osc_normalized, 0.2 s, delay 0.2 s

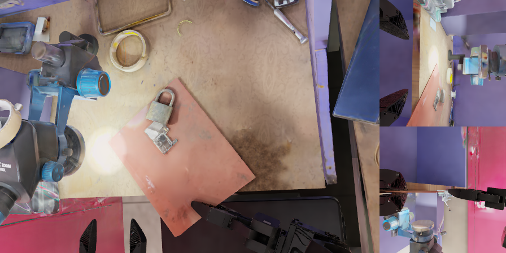R 219 -3 1, 40 92 1, -1 0 100, 2. L 200 194 -2, 99 0 -14, 0 -100 0, 92. Camera 302 -241 701, 10 33 -94, -7 -94 -33

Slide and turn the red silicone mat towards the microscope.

[0.002, 0.011, -0.007, 0.000, 0.000, 0.000, 0.48, 0.000, 0.000, 0.000, 0.000, 0.000, 0.000, -1.00]
